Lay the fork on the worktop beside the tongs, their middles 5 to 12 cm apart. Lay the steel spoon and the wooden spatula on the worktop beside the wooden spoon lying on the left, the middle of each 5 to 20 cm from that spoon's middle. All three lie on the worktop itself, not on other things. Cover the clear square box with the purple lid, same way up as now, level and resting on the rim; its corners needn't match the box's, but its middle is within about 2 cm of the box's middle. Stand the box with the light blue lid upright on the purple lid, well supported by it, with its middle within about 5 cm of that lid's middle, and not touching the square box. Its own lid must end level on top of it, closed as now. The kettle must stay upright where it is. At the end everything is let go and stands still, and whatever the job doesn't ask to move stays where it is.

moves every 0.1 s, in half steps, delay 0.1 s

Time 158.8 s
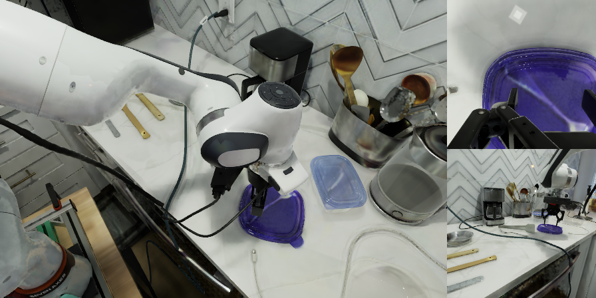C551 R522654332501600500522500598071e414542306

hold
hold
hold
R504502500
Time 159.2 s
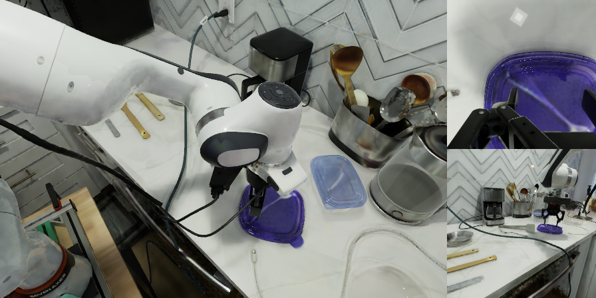C551 R521654332499600500522500598071e414542306

R504502500
R504502500
R504502500
R504502500
R504502500
R501520504
R501538508500502500500
R500548511
R502552510
R502546510502504495500
R500538511504504494500
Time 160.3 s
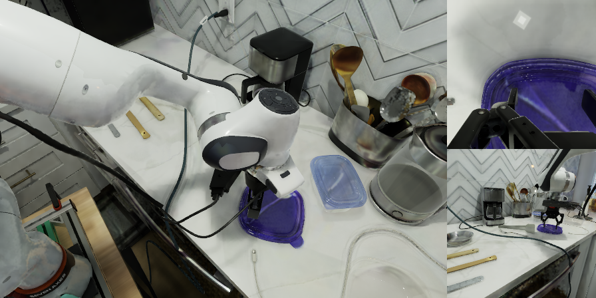C551 R520659332498600498522502598071e416542308

R490524512504504494500
R482514513505502496500
R464506507507492495500
R449500502506484493500
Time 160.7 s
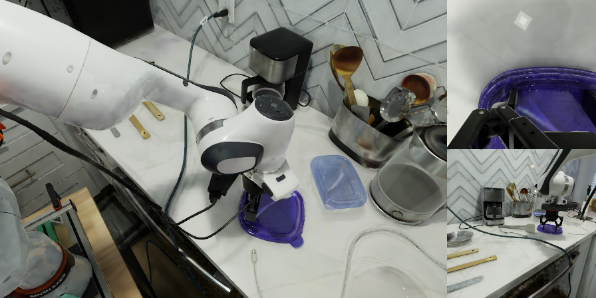C551 R519663333497600497522503597071e417543308

R431500494507474495500
R418500486505466496500
R413500479504464494500
R412500477504462494500
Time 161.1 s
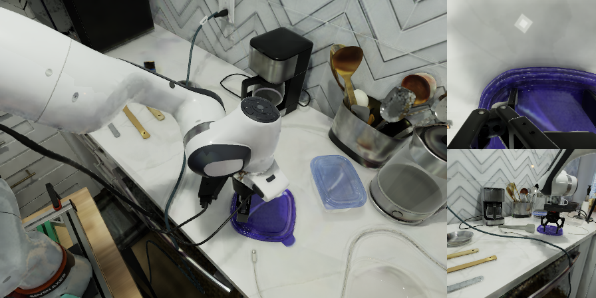C551 R511663332497600498512503599071e412541305

R412500476506462493500
R413500473507462495500
R415500468507462495500
R418500465507462495500
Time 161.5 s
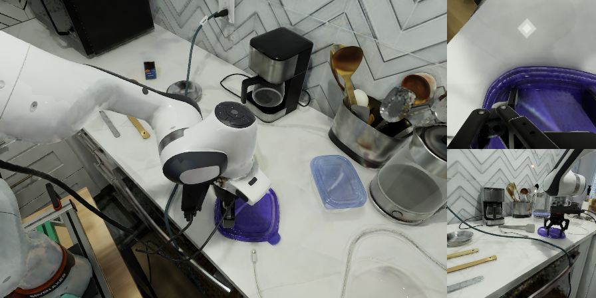C551 R501663328497600497495502600071e404539299

R423500461506464493500
R427500459506466493500
R436500460506470493500
R442500464506472493500
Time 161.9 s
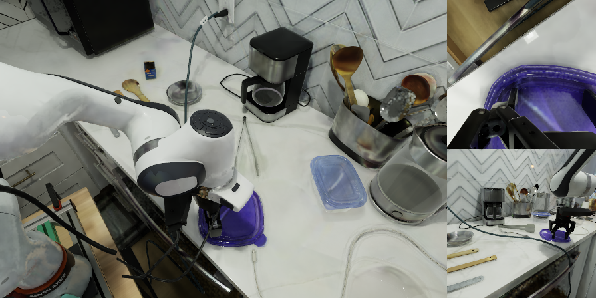C551 R491663322497600497480503598071e395538293

R453500471509476495500
R462500478509480495500
R470500483507484495500
R475500486506486493500
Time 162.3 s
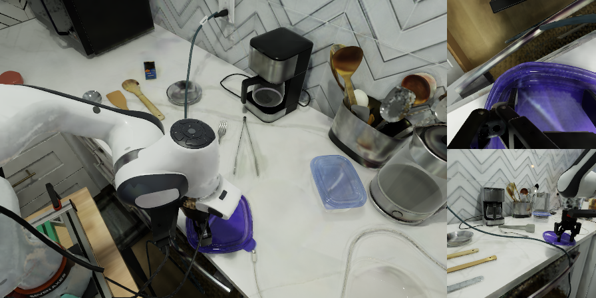C551 R485663317497600497471502596071e388538288

R481500490506488493500
R484500491507490495500
R488500496507492495500
R493500498507492495500
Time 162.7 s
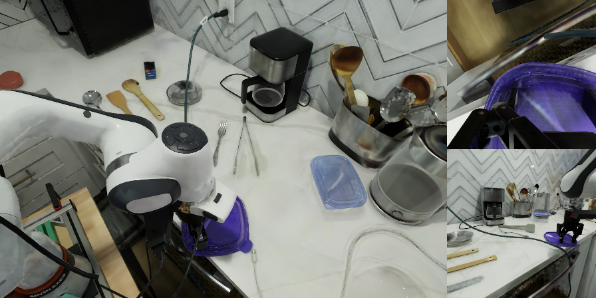C551 R482663315498600497467502595071e386538286

R494500500505494496500
R496500501505494496500
R496500501505494496500
R496500501504496494500
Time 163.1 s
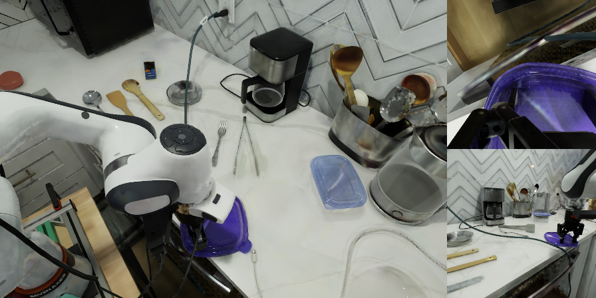C551 R482663315498600498466501594071e385538286

R497498503505498496500
R500498504
R500498504
R501500504
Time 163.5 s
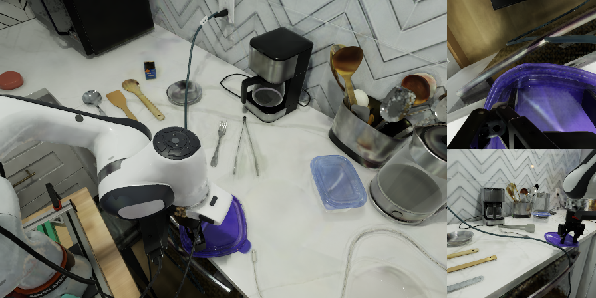C551 R481663314500600500465500594071e383538284

R502502506
R503502503
R503502503
hold
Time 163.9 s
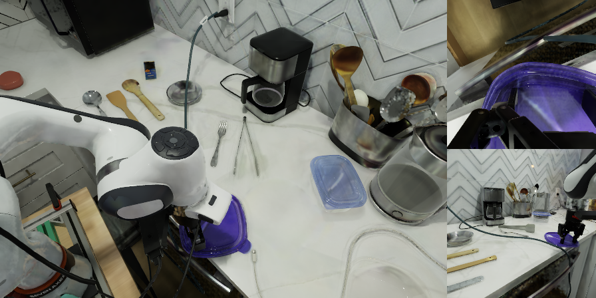C551 R481663315500600500464500593071e383539284

hold
R503478501500500500460
R505456502500500500460
R503448497502504499460
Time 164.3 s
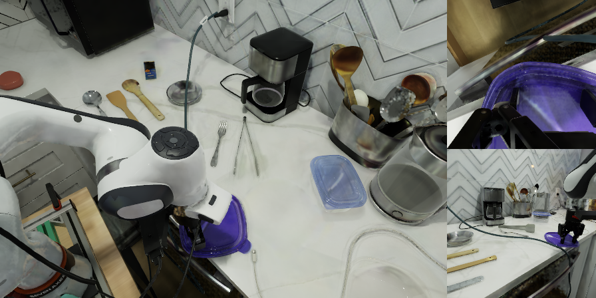C551 R482663315501600500464500593062e382539284

R495446493505510502471
R488458485516522503481
R483470478526536501491
R479482467535548502500
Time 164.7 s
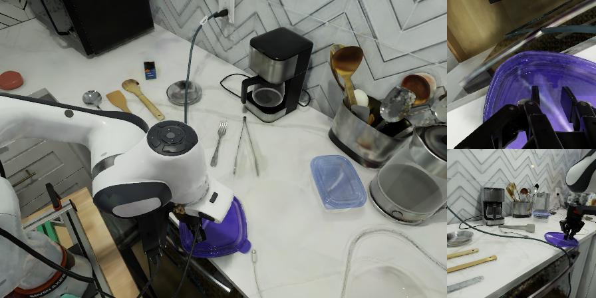C551 R483657315502600505469496595028e379540281

R475492462540556500500
R476496464546560498500
R477498466547562495500
R476498471547562495500
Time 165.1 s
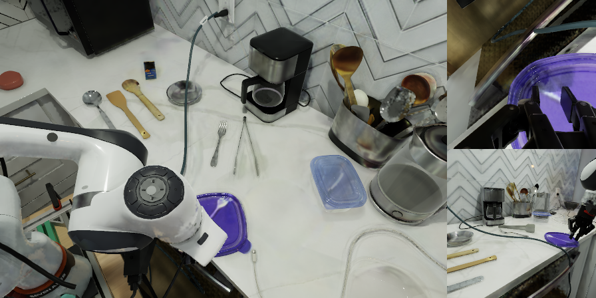C551 R482657308505597523494478597028e372542276

R479496472547562495500
R481496477545558496500
R483496478543556495500
R485498484539548496500
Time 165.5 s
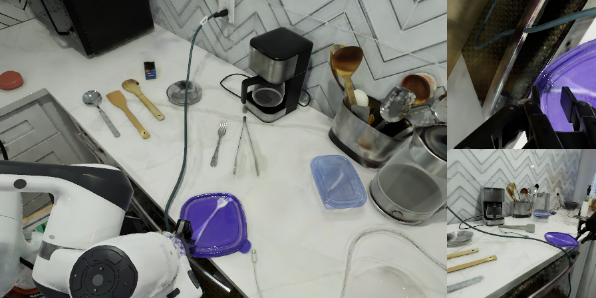C551 R480658302516590541520457588028e364546271

R487498488535544496500
R491496493526534496500
R494496496520528497500
R497494497516522498500
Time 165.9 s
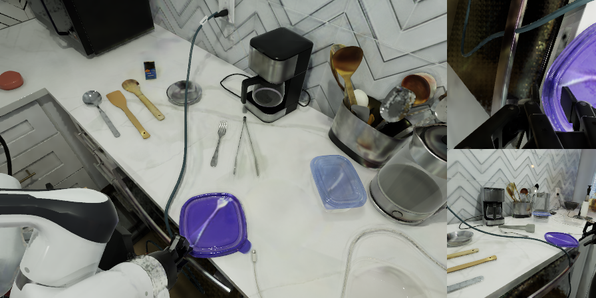C551 R478659300526583549534444576028e357550269

R497494499513518500500
R497494499509514501500
R499494498506510500500
R500492500504508500500
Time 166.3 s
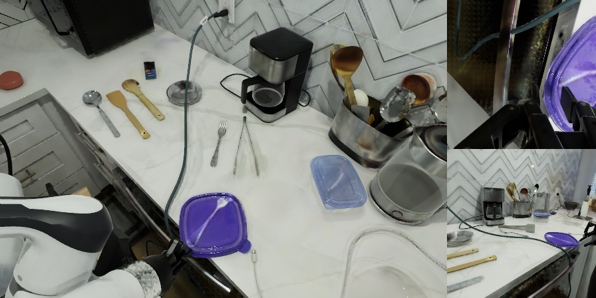C551 R478659299530580552539440570028e355551268

R500492500504508500500
R500492500504506500500
R500494500
R498496501
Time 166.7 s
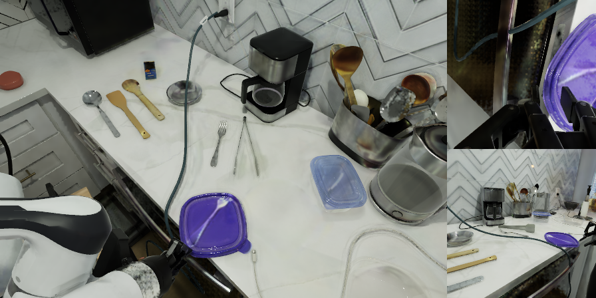C551 R478659299531579553540439568028e354552267

hold
hold
hold
hold
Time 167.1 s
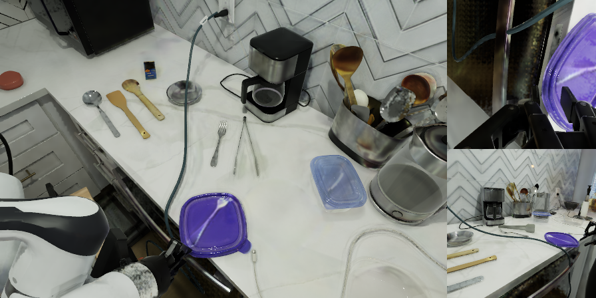C551 R478658299532578553541438567028e353552267

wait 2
R504508505
R508516510
R511522513
R512528515
R513528512
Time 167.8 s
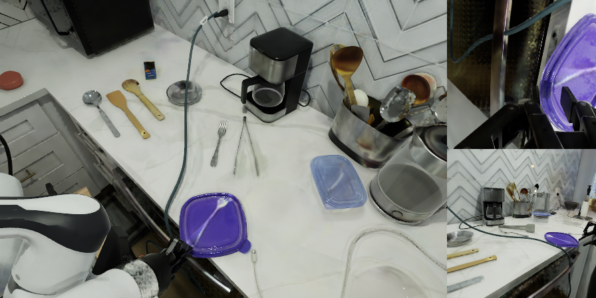C551 R478659301533578553541438566028e354552267

R512528508
R510526505
R509524501
R508522499
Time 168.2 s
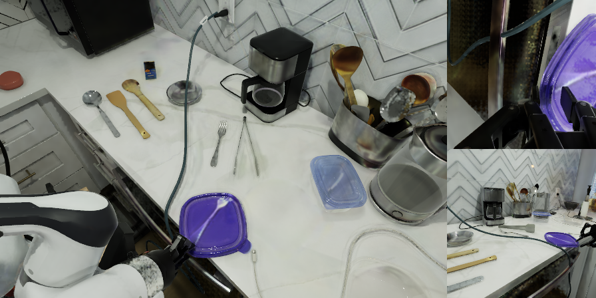C551 R479661303532578553542438566028e358551265

R508520499497496499500
R507516497497494497500
R505514496497494497500e525488503
R505512496497494499500e523488504
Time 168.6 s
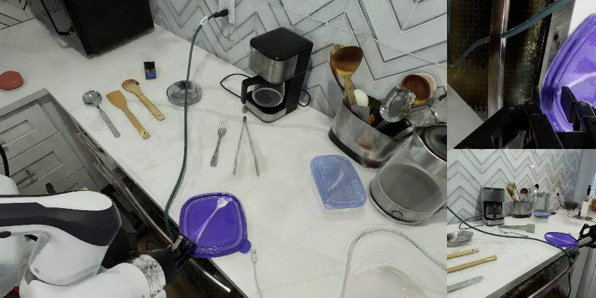C551 R480662304532578553542438566028e360550264

R504512494496496500500
R504510494496496500500
R506508493
R507504495
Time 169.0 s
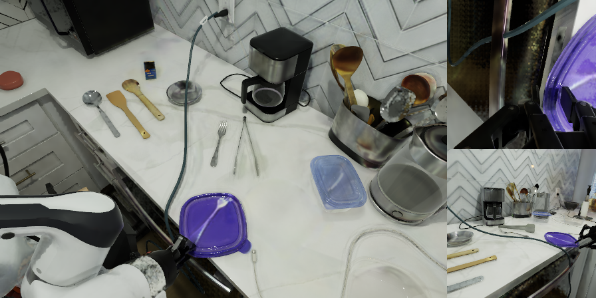C551 R479663304532578553541438567028e361550265

R506502498
R504500499
hold
hold
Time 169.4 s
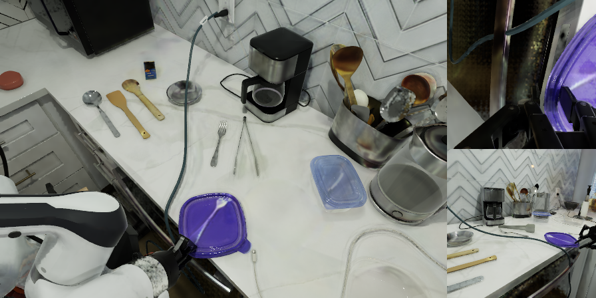C551 R480664303531579553541439568028e363549265

hold
hold
hold
R500498500502500499473
R500498500502500499473
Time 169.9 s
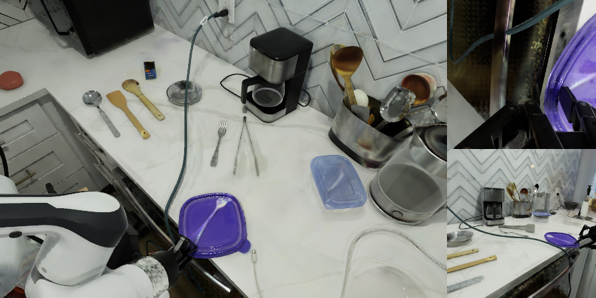C551 R480664303531579552541439568026e363549265

R500498500502500499477
R498498501500500500484
R499498503500500500484
R499498503500500500484
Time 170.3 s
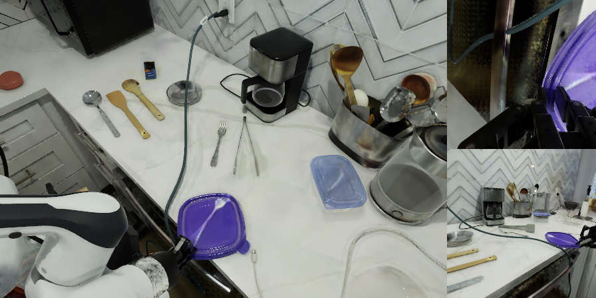C551 R480664303531579553541439568017e363549265

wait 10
R498484501
R498464501
R504444505
R507432506
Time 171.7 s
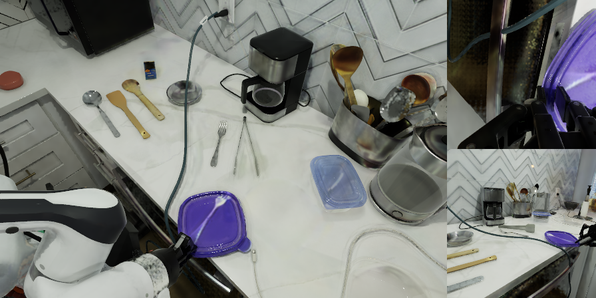C551 R481661304532579552540439568017e361549266

R506446504
R502466499
R499484496
R496494495
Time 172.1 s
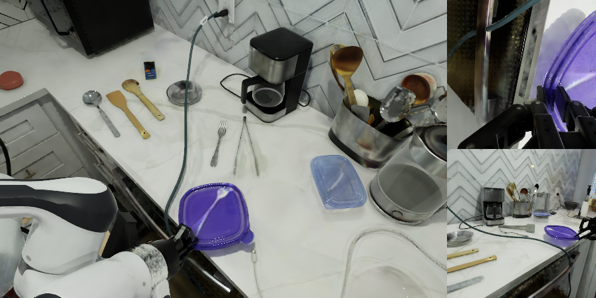C551 R482654305533578553540438568017e356550268

R495498493
R495498493
R498498494
R500498496
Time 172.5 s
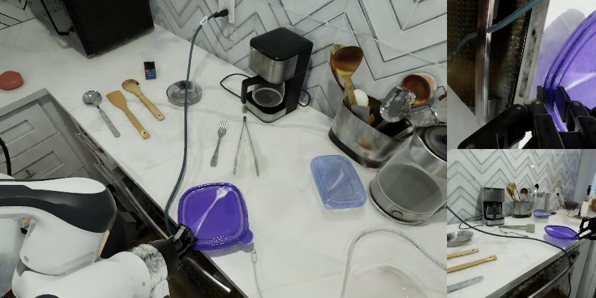C551 R481654305532579553540438568017e356551268

hold
hold
hold
hold
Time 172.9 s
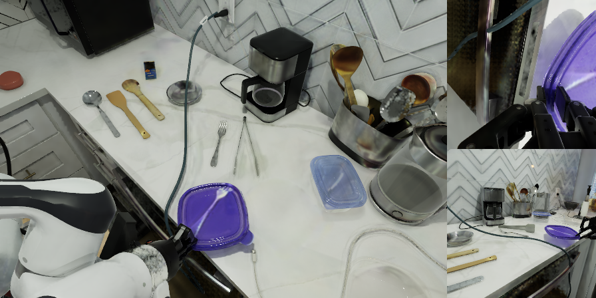C551 R482653305532579553541439568017e355551268

hold
R518492504500504500490
R536482510500510500490
R569464519498518501490
R599452529499526503490
R627448531499534503490
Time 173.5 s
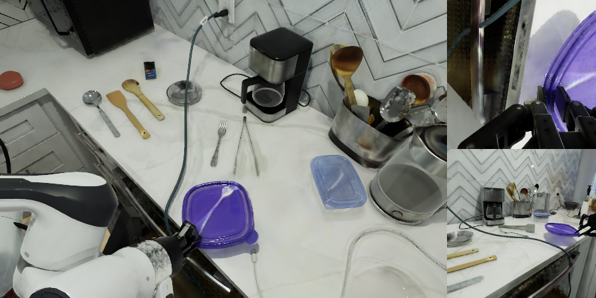C551 R486649306534579551544439565017e357550269

R644450529497538503490
R656460516497544503490
R663468507495548504490
R668478492497552503490
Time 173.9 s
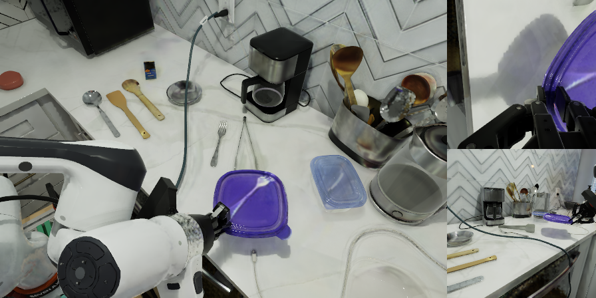C551 R504639310541579545556439556017e370544272

R671486483496554501490
R673494471496556501490
R672500463496556500490
R671504455496558500490
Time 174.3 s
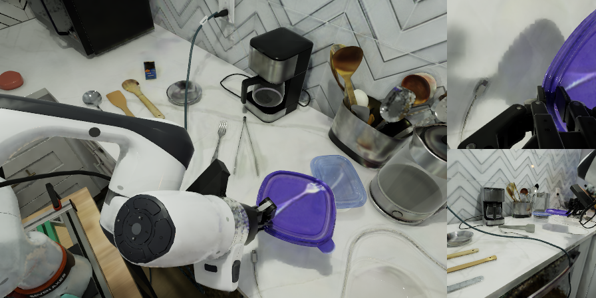C551 R525635308550580533570440540017e387539282

R671506449496558500490
R644510446495560498490
R620514444497562497490
R591516440495562498490
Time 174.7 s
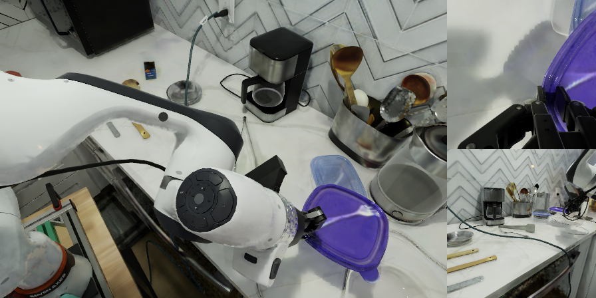C551 R544634303555581520578442522017e402538293

R571516439496560495490
R558512438496558495490
R551510438498558494490
R547508442500554494490
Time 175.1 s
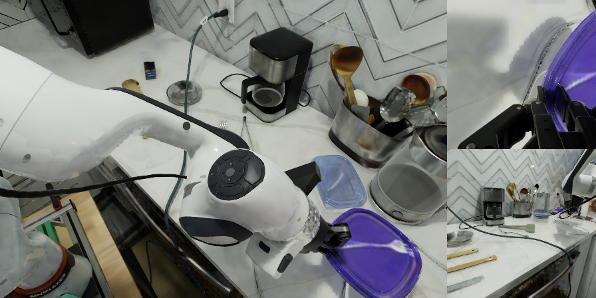C551 R555637294557582499582443496017e413541299

R546504451499548492490
R539506466499538492490
R533508475498532494490
R528510483499524496490
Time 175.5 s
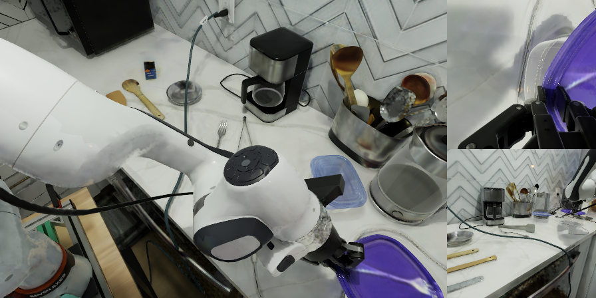C551 R559638287556582486578442478017e417542302

R525510486499520496490
R521512488499512498490
R519516489497506499490
R516516492
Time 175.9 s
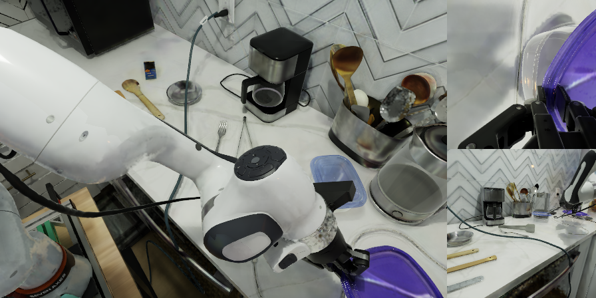C551 R562641284555581480575441469017e421544305

R514516492
R514508497
R513502501
R512498504
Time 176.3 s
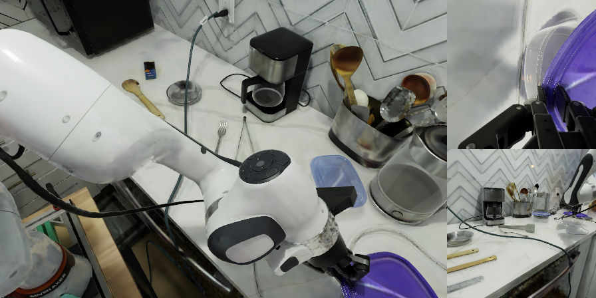C551 R562644282554581478575442469017e423545307

R512496504
R510496505
R510496505
R507498502
